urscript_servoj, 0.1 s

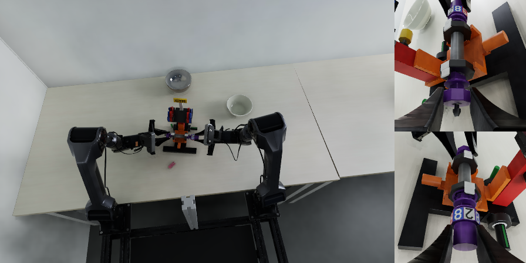R joints 14 118 -37 -67 -56 -4, 316 -65 58, 30 82 -49, 94 -18 29, 22. L joints -7 122 -43 73 -60 37, 342 82 57, 30 -85 -43, -68 13 -72, 26. Camera -156 -33 998, 47 -3 -88, -9 -100 -1
servoj([0.2381, 2.0600, -0.6478, -1.1679, -0.9834, -0.0711]) # right
rq_move(199) # right
servoj([-0.1140, 2.1342, -0.7485, 1.2750, -1.0484, 0.6413]) # left
rq_move(190) # left

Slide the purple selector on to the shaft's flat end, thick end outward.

rq_move(255) # right
servoj([-0.1149, 2.1342, -0.7476, 1.2719, -1.0480, 0.6415]) # left
rq_move(156) # left
